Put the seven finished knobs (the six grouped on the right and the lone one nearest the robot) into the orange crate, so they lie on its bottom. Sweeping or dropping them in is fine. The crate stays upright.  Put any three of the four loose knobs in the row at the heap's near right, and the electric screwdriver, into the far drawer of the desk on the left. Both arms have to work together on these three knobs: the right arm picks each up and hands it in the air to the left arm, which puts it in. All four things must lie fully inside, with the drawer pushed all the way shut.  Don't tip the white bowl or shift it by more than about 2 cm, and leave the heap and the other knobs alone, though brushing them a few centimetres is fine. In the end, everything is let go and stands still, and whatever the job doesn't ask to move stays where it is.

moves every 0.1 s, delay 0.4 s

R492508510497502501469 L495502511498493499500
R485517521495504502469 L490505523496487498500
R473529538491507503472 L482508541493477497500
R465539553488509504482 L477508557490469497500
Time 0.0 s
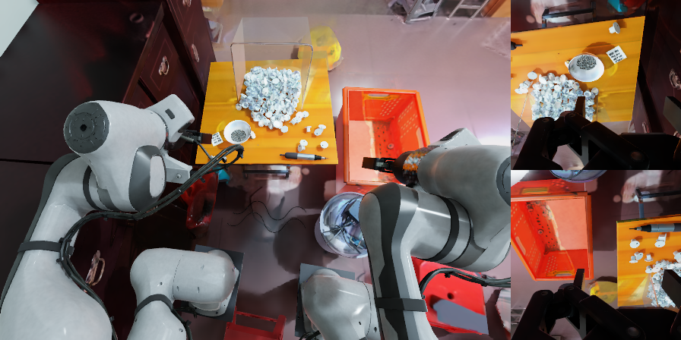C568 R579640310505589545401498514088e543591165 L448635332507587548401499515089e440591181

R460546564486510505491 L473510569488464497500
R458549572484511505500 L472512577487462496500
R457550576484512506500 L471513582486461496500
R456551579484512506500 L471513584486460495500
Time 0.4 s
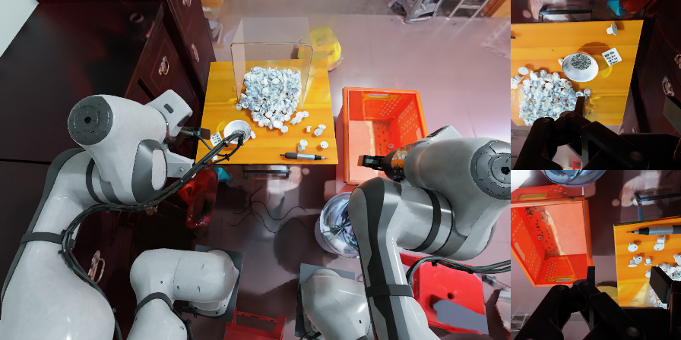C568 R574644313505591541402498518062e544587171 L445636336503589546400502502089e443586187

R455551580484513507500 L471513584487460495500
R454552581484513507500 L470513581486460495500
R456552579484513507500 L470511577491461496460
R458552576484512506500 L470509574496462497460
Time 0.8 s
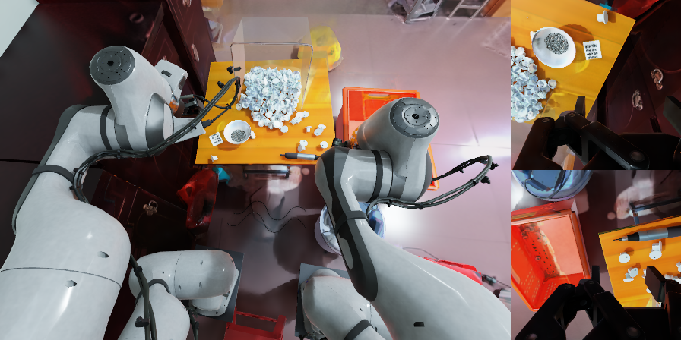C568 R562658328506596528404498528057e546572194 L437640352492593535406505465089e450571210

R467550565486511504500 L472508569506464500460
R475547554488509503500 L474506563514466502460
R484539538491507502500 L477504560522469504460
R491531525494505500500 L478502557527470506464
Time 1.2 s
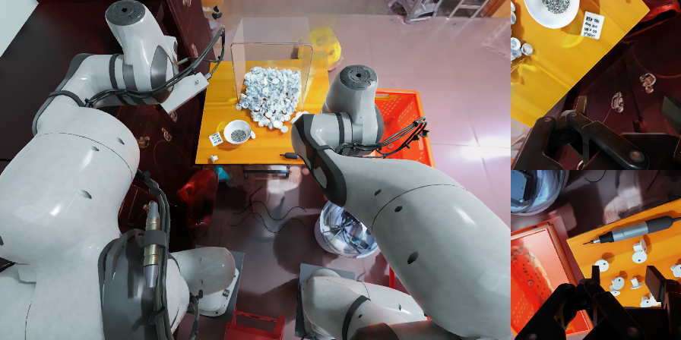C568 R549670344503599515407498538057e548565223 L430644371488597522424505436087e450565238

R496517514496503499500 L479502554529471506473
R498506509498502499500 L480504552530471506483
R499499506 L482506550530473505492
R500497505 L482507550530474505500
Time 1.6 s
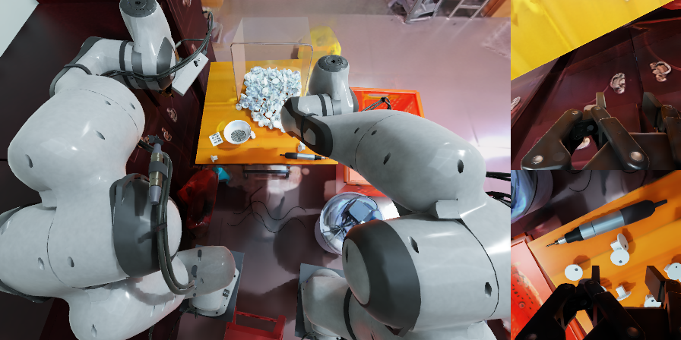C568 R539686360499600503411498546057e552569250 L420648391477594527453514413045e447566256

R500498504 L485506546527477504500
R500498503 L486503544524480503500
R500499502 L491499534517487501500
L496496524511493500500
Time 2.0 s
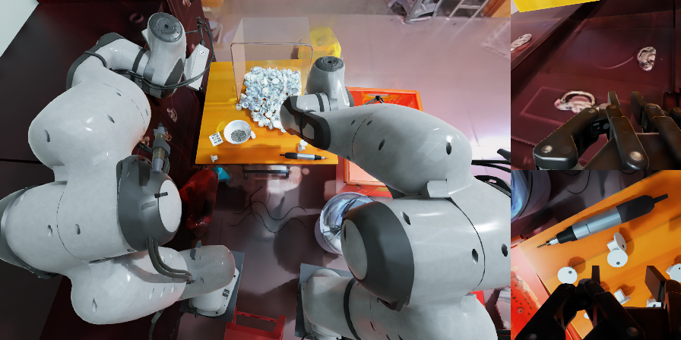C568 R539690362498600501412498547057e552571256 L414649403461582542475534409023e446568262

L499494516506497500500
L499492511504499500500
L500492509504499500500
L500494508503499500500
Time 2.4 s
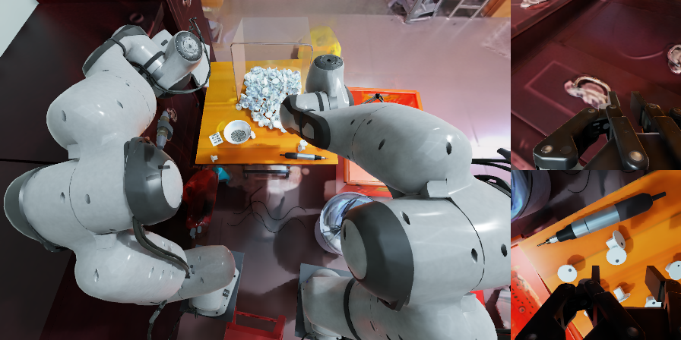C568 R539689363499600501412499548057e552571256 L409653413448570549492553416023e444571270

L501496507
L501499505
L501500503
hold
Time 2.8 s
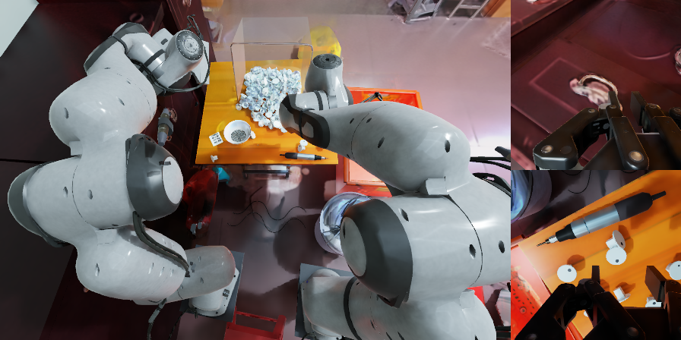C568 R539689363500600500412500548057e552571257 L408652415447568550494556417023e444571272

hold
hold
hold
R500508501 L497504501
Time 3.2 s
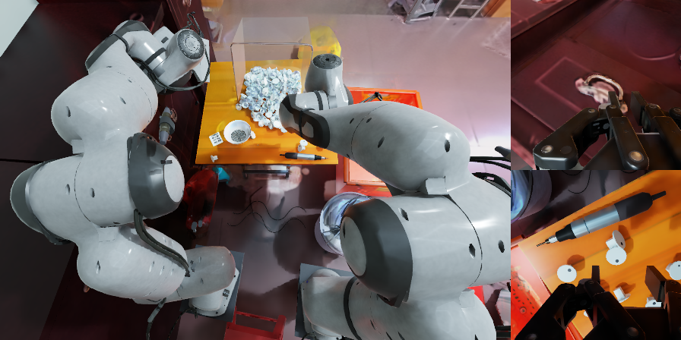C568 R539689363500600500412500548057e552571257 L409651417446567551494557418023e444572273

R500517501 L494508503
R499529502 L489514506
R499538504 L486519508
R498542506 L485520510
R498542506 L485520511
R498536505 L486516511
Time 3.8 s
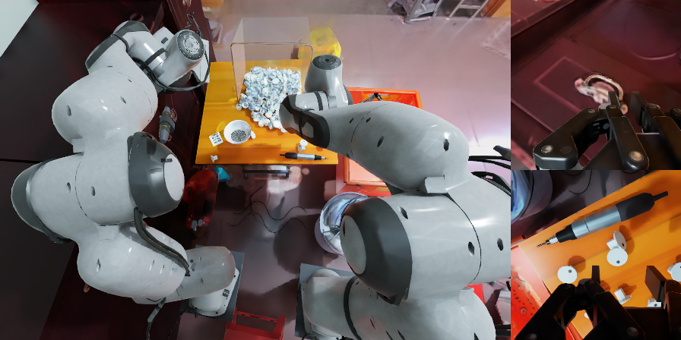C568 R539691363500600499412500548057e552572258 L408652417446567551494557418023e444572274

R498530504 L486512511
R498519503 L488508509
R499511503 L490505508
R499505503503500500500 L493503505
